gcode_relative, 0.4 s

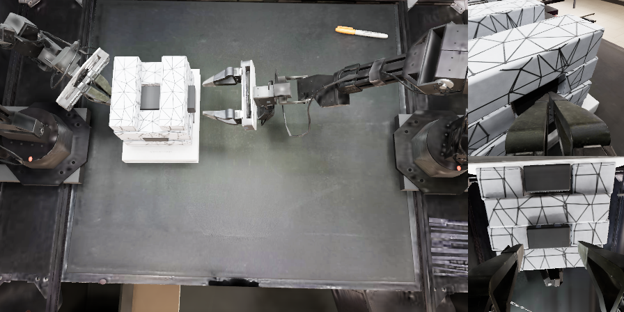R 88 78 129, -4 98 -20, -100 -4 0, 62. L 76 281 123, -51 -82 -27, -85 52 3, 0. Camera -230 6 941, 23 1 -97, 2 -100 -1

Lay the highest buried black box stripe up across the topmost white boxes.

T1 G91 G1 X0.0 Y0.0 Z0.5 A0.0 B-0.2 C0.1 S62.0
T2 G91 G1 X-0.3 Y0.4 Z-0.7
